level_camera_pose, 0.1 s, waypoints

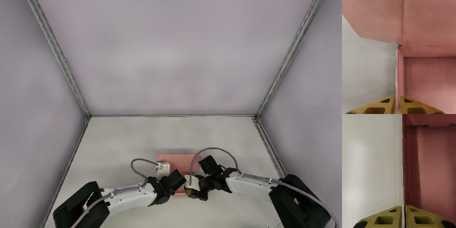R 84 816 299, -64 77 -1, -1 1 100, 1. L -33 802 342, -3 80 60, 100 2 2, 2. Camera 861, 0 71 70, 100 -1 0
R521704325436577499499501600001 L492700336497580560600502502002

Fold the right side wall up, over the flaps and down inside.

R522704325437578499500501600000 L492698336499580561600500501000
